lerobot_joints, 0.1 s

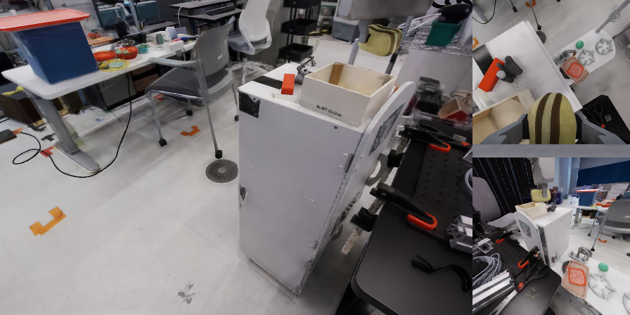R joints 19 17 -25 -137 15 152 57, 495 -67 115, 0 0 -100, -50 -86 0, 42. Camera 360 537 239, 50 -57 -65, -75 -66 -1
{"j1.pos": 18.5, "j2.pos": 16.7, "j3.pos": -24.6, "j4.pos": -137.4, "j5.pos": 15.0, "j6.pos": 152.1, "j7.pos": 56.7, "grip.pos": 54}

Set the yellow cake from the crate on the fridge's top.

{"j1.pos": 15.3, "j2.pos": 18.1, "j3.pos": -23.0, "j4.pos": -136.3, "j5.pos": 14.6, "j6.pos": 152.2, "j7.pos": 46.0, "grip.pos": 48}
